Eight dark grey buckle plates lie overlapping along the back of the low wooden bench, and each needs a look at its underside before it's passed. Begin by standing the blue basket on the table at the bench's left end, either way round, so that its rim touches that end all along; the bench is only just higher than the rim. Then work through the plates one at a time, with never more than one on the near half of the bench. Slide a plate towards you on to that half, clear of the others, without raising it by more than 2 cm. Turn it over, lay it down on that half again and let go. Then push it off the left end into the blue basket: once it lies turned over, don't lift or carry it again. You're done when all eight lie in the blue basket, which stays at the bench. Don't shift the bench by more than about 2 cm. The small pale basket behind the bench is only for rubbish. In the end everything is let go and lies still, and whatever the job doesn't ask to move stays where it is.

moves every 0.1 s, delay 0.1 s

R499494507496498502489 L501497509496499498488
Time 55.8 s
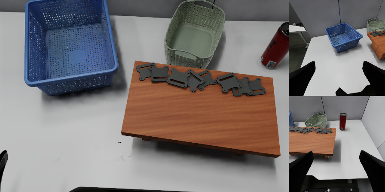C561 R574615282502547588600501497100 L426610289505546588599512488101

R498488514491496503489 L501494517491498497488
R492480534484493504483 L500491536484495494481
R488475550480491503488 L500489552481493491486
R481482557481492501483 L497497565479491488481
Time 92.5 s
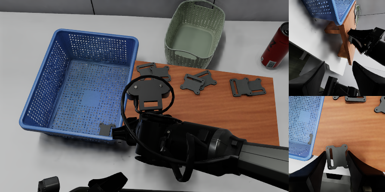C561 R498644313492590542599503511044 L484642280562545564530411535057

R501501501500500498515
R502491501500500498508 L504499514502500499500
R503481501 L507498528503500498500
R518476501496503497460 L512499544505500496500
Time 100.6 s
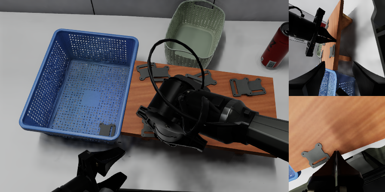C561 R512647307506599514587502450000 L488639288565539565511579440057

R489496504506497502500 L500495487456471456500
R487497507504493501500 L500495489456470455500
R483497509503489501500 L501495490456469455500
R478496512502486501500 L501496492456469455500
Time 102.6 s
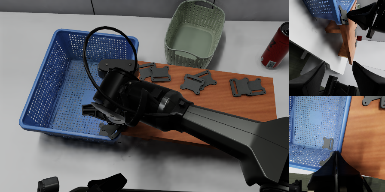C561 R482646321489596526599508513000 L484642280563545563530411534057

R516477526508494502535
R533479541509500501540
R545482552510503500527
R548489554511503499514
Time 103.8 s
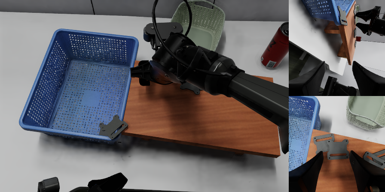C561 R506644346492591540599504511057 L484642280562545564529411534057

R499492502503499500500
R499492502
R499493501
R499495501
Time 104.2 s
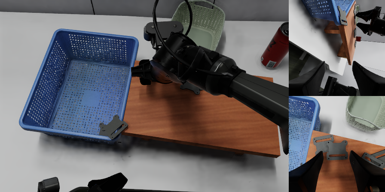C561 R506643347492590542599503512057 L484642280562545564529411534057

R499497500
hold
hold
hold
R496498493498503503487
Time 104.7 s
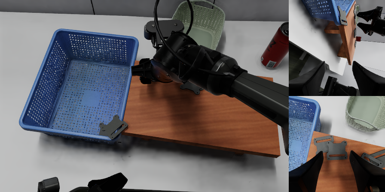C561 R506642347492590542599503512057 L484642280562545564529411534057

R493496486496506506487
R488494474492512510470
R485495463488517513476
R484498455485521513475
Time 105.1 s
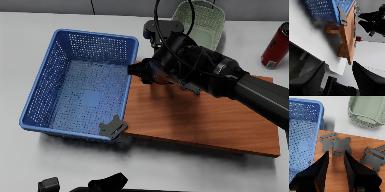C561 R502639342487591540599513502022 L484642280562545564529411534057

R484501451483523512485
R484504450482524510488
R485505450482525509500
R486506450482525507500
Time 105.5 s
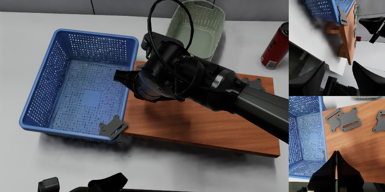C561 R496638329483593531594525478000 L484642280562545564529411534057

R487506449482526506500
R488508449482526504500
R488509450483526502500
R488512457485523500500
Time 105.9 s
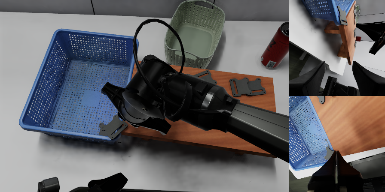C561 R490639313481596521582527449000 L484642280562545564529411534057

R487515464487520499500
R490520479491512498500
R494524490495507498500
R497522497497503498500
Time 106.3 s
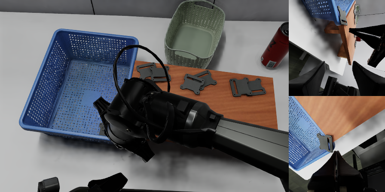C561 R485642303483597515570522432000 L484642280562545564529411534057

R498519500497501498500
R500515500497501498500
R501511498498500498500
R501508498
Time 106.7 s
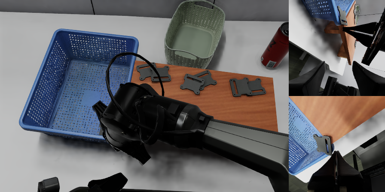C561 R484646303484598514569521431000 L484642280562545564529411534057

R501508498
R502508498
R502508498
R502507498
R502505498
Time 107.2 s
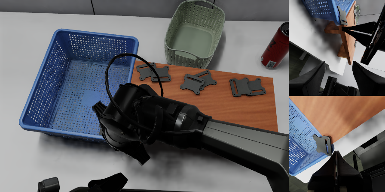C561 R484647303484598514569521431000 L484642280562545564529411534057

R502503499
R501502500
hold
hold
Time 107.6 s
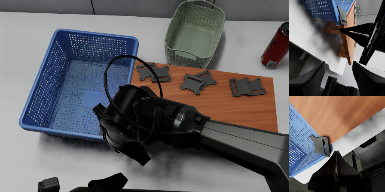C561 R484648303485598513569520431000 L484642280562545564529411534057

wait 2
R498499504499501499500
R495499508
R491498511
R490497512
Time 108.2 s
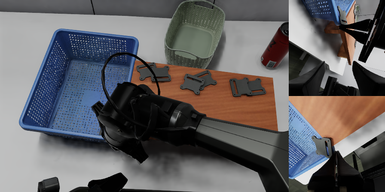C561 R483648305485598512569519430000 L484642280562545564529411534057

R489496512
R488496512
R491490509502494500500
R494483506504489500500
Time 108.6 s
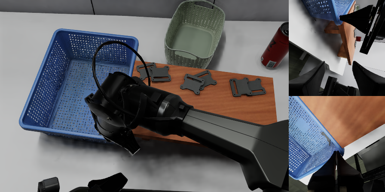C561 R479648309485598512569519430000 L484642280562545564529411534057

R501480509507482500514
R506480514509479500511
R517480525512478499535
R526482534513480497529
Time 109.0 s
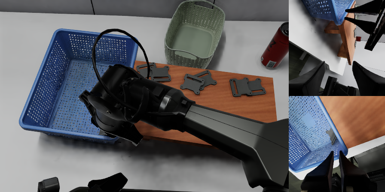C561 R479644312483597514581522446018 L484642280562545564529411534057

R531485540514482496533
R532488542515483495519
R531490542516481493508
R530492541516479492500
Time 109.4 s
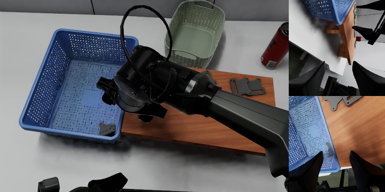C561 R490642324484596523591523466057 L484642280562545564529411534057

R529493541516477490500
R529494541516477489500
R527496539515479488500
R525497537514481488500
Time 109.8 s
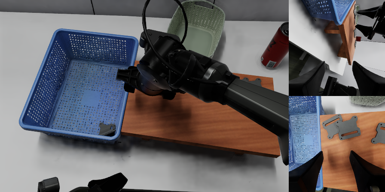C561 R500642337489594533599515492058 L484642280562545564529411534057

R519496529512485490500
R513497522509489492500
R507497513506493496500
R502497507504496498500
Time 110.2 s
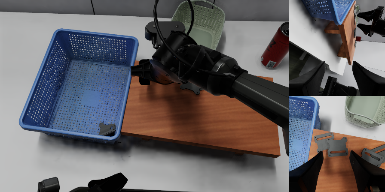C561 R506642346493591541600504509058 L484642280562545564529411534057

R500497504503498499500
R500496503
R499496502
R499496502
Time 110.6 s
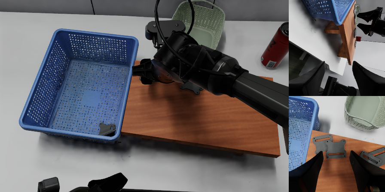C561 R507642346493591542599503511058 L484642280562545564529411534057

R499496502
R499497501
R499498500
R499498500
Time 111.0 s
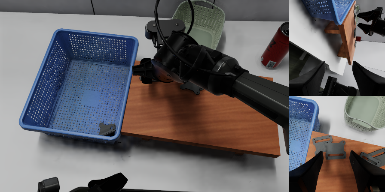C561 R507642347493590543599502511058 L484642280562545564529411534057

R499498500
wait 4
R499504499500499501500
R498510498499498501500
R498514498
R499516498
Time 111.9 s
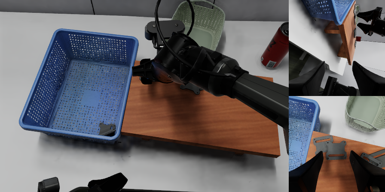C561 R506643347492590543599503513058 L484642280562545564529411534057

R501517497
R502518497
R502515498499500499495
R501511499499500499495
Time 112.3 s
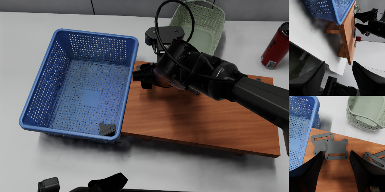C561 R506646346491590543599504513056 L484642280562545564529411534057

R501508500499500499494
R501508499499500499494
R501508499499500499494
R501508499499500499494
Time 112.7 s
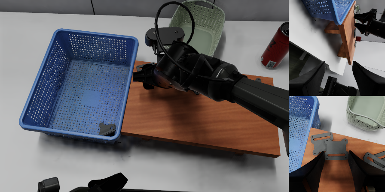C561 R506646346491590543599504513050 L484642280562545564529411534057

R501508499499500499495
R501507499499500499495
R501507499499500499507
R501507499
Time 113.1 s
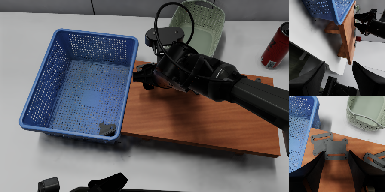C561 R506646346491589544599504513050 L484642280562545564529411534057

R501507499
R501506499
R501506499
R501506499
R501507499
R501506499
R501498499499500499505
R501489499
R501489497
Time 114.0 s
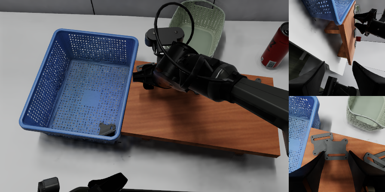C561 R506646346491589544599503514050 L484642280562545564529411534057

R502489496
R503490489
R505490483
R506491477
